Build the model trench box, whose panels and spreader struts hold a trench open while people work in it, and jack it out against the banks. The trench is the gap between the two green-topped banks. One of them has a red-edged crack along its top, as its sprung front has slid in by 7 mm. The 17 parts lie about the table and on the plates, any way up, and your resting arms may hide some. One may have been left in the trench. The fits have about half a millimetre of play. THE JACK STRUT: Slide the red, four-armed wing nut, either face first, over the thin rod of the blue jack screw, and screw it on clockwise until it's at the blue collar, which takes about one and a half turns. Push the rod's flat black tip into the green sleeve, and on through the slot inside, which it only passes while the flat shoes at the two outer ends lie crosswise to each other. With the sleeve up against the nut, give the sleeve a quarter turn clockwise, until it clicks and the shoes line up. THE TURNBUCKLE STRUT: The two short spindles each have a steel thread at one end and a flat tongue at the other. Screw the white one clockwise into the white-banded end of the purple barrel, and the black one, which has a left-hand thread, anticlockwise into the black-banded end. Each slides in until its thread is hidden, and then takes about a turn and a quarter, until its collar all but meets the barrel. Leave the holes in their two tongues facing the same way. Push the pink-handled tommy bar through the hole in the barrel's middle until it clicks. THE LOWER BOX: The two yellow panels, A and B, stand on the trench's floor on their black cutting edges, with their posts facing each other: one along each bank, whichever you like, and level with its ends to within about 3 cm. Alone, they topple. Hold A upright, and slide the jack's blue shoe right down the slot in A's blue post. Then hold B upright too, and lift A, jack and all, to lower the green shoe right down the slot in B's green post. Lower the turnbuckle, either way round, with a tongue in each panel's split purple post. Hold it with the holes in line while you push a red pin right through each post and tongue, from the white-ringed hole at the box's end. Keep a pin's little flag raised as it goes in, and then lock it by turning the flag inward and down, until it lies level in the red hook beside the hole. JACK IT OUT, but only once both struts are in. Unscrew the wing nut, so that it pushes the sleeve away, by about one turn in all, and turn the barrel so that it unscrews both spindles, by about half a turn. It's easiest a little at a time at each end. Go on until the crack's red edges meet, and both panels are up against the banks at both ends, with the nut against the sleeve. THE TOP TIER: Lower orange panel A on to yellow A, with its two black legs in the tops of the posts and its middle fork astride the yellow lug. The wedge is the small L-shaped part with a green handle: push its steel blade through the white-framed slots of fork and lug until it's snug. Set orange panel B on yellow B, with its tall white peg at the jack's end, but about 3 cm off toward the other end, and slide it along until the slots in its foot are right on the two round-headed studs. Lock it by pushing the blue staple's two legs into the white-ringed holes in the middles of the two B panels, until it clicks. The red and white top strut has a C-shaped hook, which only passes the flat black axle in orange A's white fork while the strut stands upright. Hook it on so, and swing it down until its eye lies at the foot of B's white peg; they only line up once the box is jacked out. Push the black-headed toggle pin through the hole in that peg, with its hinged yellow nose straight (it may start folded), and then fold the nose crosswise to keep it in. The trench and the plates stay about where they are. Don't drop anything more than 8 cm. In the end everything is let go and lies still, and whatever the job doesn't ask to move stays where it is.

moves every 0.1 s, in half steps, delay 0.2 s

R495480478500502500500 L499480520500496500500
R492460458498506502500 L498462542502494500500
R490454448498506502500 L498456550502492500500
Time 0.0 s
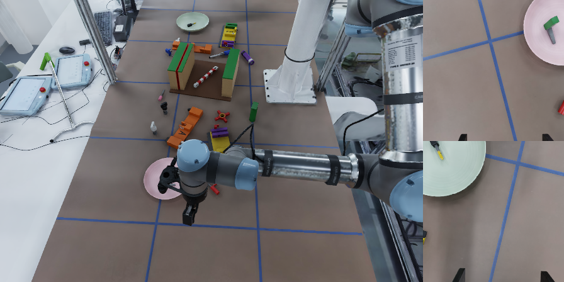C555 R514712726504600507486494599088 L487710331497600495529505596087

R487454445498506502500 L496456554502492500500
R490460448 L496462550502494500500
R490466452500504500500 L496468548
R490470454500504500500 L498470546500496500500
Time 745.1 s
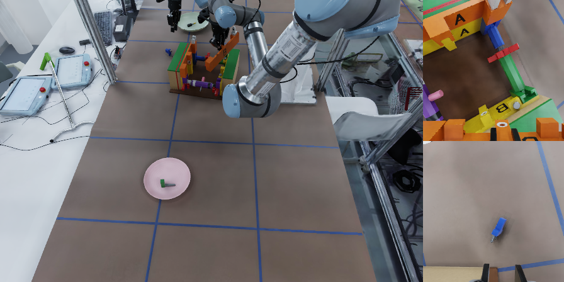C555 R444720606487597479534524591035 L513705542509599515560483578021

R472526491510520490500 L503510474490478502490
R472528491510520490500 L503512474490476502490
R472530491510522490500 L501512474490476502490
R472530491510522490500 L501514474490476502490
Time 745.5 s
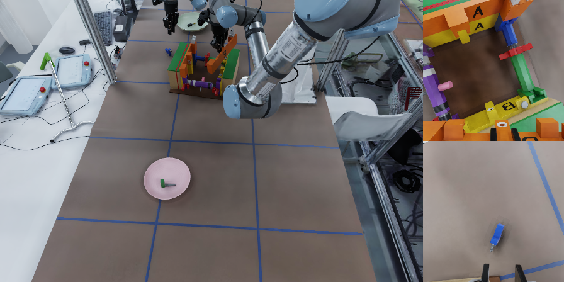C555 R440723605489598484543519588035 L512706539507599511552487584021

R476528493510520492500 L501512478492478502490
R478526493510520492500 L501512480492480502490
R480526495508518492500 L503512482492480502490
R482524495508516494500 L503512484494482502490
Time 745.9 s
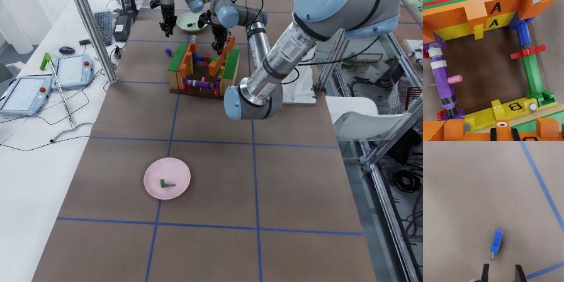C555 R437727604492599489551513585035 L512707536505600508544491590021

R484522495508516494500 L503512484494484502490
R486522495506514494500 L503512486494484502490
R488520495506512496500 L503512486494486500490
R490518494506512496500 L503510488494488500490
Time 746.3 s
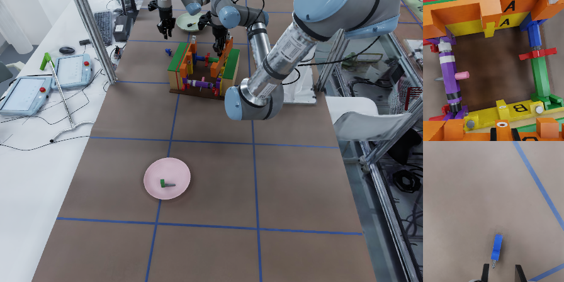C555 R435730604495600492557509582035 L512708535503600506537493593021

R490516494506510496500 L504510490496488500490
R492514496504510496500 L504508490496490500490
R492512496504508496500 L504508492496490500490
R494512496504508498500 L504508492496492500490
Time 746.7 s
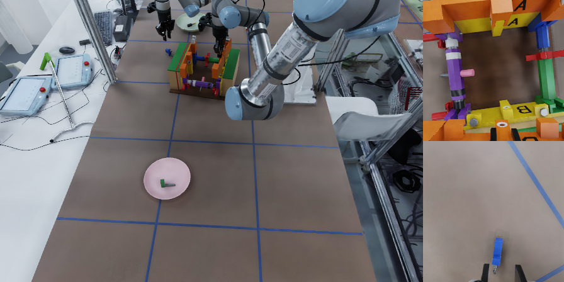C555 R434732604496600495561506579035 L512709533502600504532495595021

R494512496504508498500 L504508492498492502490
R496510496504506498500 L504508494498494502490
R496510496504506498500 L504508494498494502490
R496508496 L504508496
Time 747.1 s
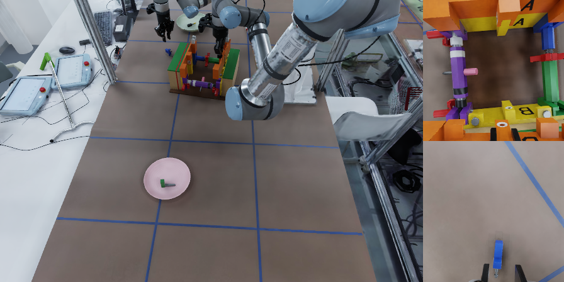C555 R433734604498600497564504576035 L511709532501600503528497596021

R496508496502504498500 L504508496498494500490
R498508496502504498500 L504506496
R498508496 L504508496
R498508496502506498500 L504508494498496500490
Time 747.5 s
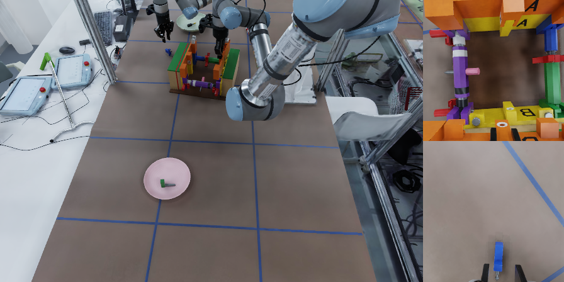C555 R432735603498600498566502575035 L511710532500600502526498597021

R498508496 L504508494498494500490
R496508496502506498500 L504508494496494500490
R496508496 L504508494496494500490
R496508498502504500500 L504508494
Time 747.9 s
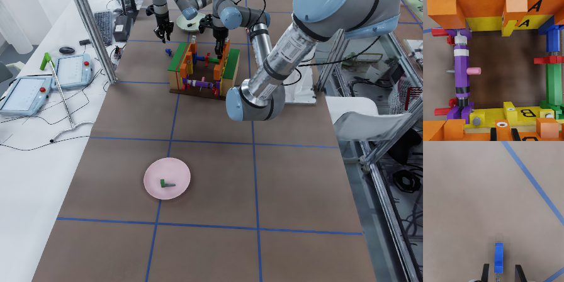C555 R432736603499600499568501574035 L511710532500600502524498597021

R498506498 L504506496
R498504498 L504506498
R500502496 L504504500
R500500496 L502504500
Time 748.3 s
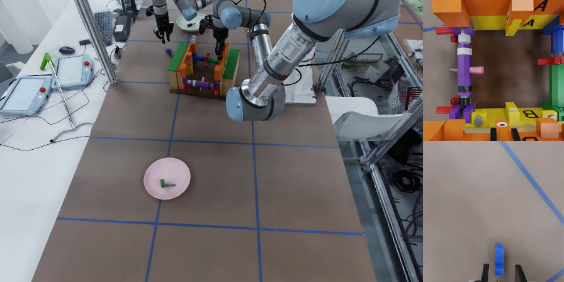C555 R431737604500600500569500573035 L511710531500600501522499598021

R500500496
R500500496
hold
hold
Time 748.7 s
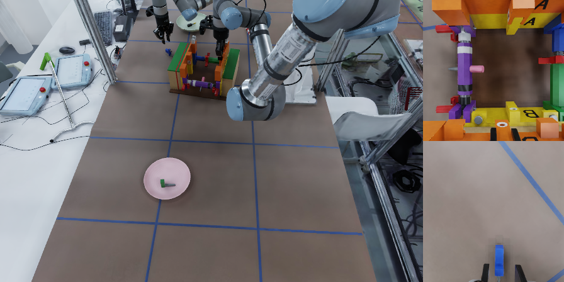C555 R431737603499600500569500572035 L512711531500600500521500598021

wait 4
L500500498
L500502498
L500504498
L502506498
L502508498
L502508498
L502508500
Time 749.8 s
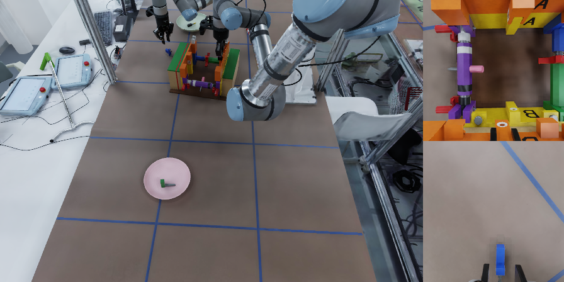C555 R431737603499600500569500572035 L512711531500600500522500598021

L502508500
L502510500
L502510500
L502510500
